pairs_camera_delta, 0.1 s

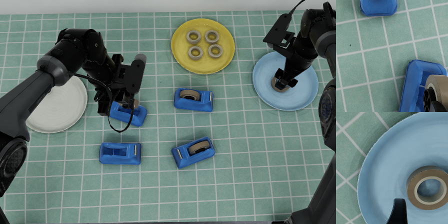R 315 -101 898, -3 35 94, 58 -76 30, 72. L -103 -34 815, 31 38 87, -18 92 -34, 12. Camera 858, 3 -35 -93

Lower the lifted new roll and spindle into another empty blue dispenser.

R: rotation rx=-0.1 ry=+0.1 rz=+0.0 grip=+1 | L: position x=+1 y=+2 z=+6 rotation rx=-0.1 ry=+1.2 rz=+3.2 grip=-12
